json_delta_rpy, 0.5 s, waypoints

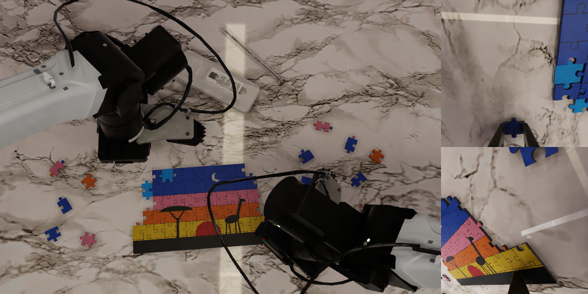R 152 -83 17, 19 44 -88, -54 -70 -47, 0. L 279 119 14, -4 0 -100, -100 -5 4, 18. Camera -2 -4 859, 32 -1 -95, 2 -100 2

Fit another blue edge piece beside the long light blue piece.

{"right": {"position": {"x": 3.8, "y": -9.5, "z": -6.0}, "rotation": {"roll": -2.5, "pitch": 0.0, "yaw": -1.5}}, "left": {"position": {"x": -23.8, "y": -7.5, "z": 46.0}, "rotation": {"roll": 0.1, "pitch": 0.4, "yaw": 0.5}, "grip": 0.17}}
